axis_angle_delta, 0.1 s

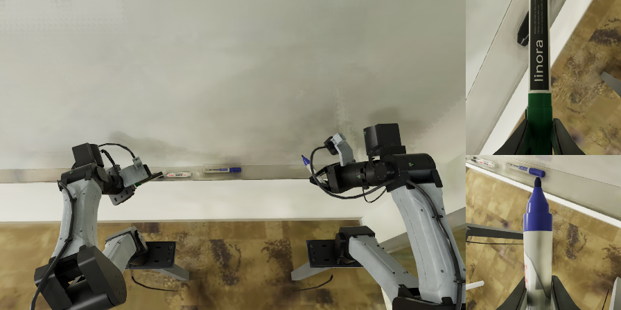R 153 -200 212, 26 62 -74, 42 -76 -49, 16. L 195 342 86, 35 -13 -93, -82 -51 -24, 16. Camera -131 7 844, 49 2 -87, -1 -100 -2

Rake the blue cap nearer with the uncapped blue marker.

right position: 0.0 0.0 0.0; gripper: 0.0
left position: 0.2 3.0 1.9; rotation: 0.30 -0.95 0.04 4.2; gripper: 0.0
